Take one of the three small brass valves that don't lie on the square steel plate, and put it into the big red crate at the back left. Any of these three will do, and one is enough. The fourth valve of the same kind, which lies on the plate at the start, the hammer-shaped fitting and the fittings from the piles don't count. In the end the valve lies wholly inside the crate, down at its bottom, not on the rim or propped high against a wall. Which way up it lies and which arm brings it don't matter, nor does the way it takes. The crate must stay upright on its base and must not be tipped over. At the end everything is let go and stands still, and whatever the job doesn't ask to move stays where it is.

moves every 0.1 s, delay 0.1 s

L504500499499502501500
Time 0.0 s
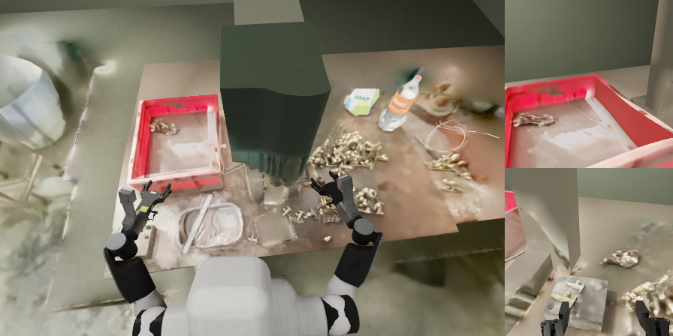C561 R564731366467528590594499534071e563758245 L407729359521526594598501478071e420757234

L507500497498503503500
L515499494496507506500
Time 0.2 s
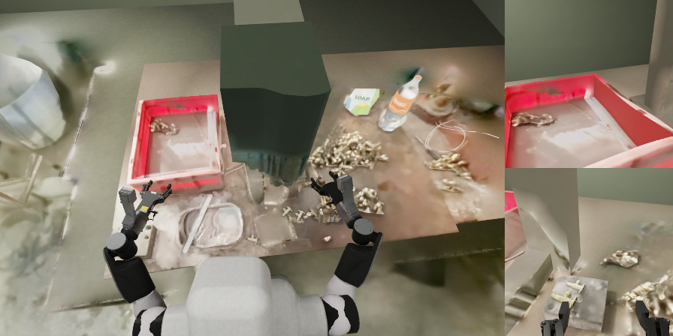C561 R564731366467528590594499534071e563758245 L408729359522527594597501477071e419757234

L521499491494510509500
L527499488492513512500
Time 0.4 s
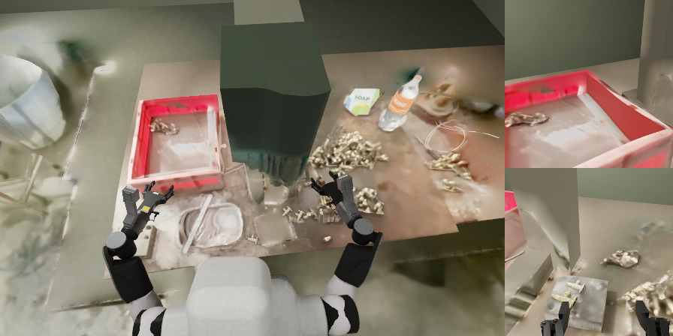C561 R564731366467528590594499534071e563758245 L411729358526531592596505471071e415755234

L533501486491515514500
L536502484490517516500
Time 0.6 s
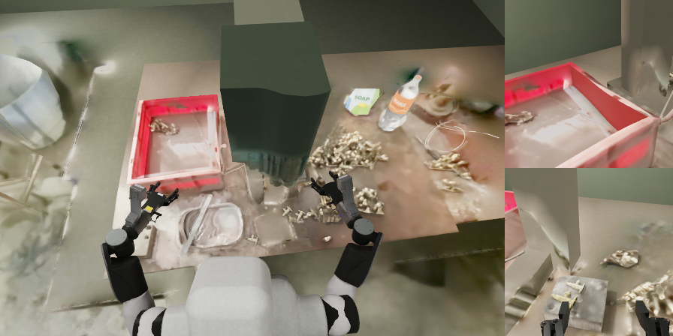C561 R564731366467528590594499534071e563758245 L417729355532539587592511462071e407752233

L537503484490518516500
L537504484491517516500
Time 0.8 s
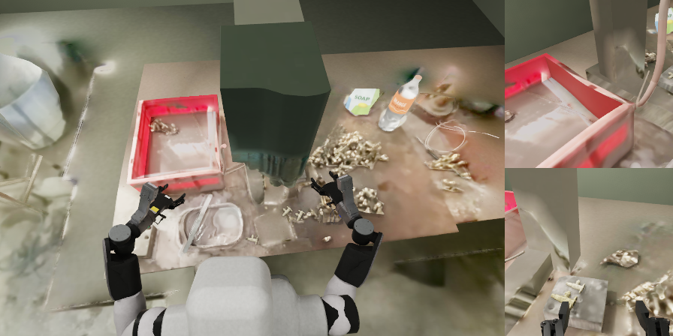C561 R564731366467528590594499534071e563758245 L425730351537549579585517450071e398747235

L538507484491517516500
L539509484490518516500
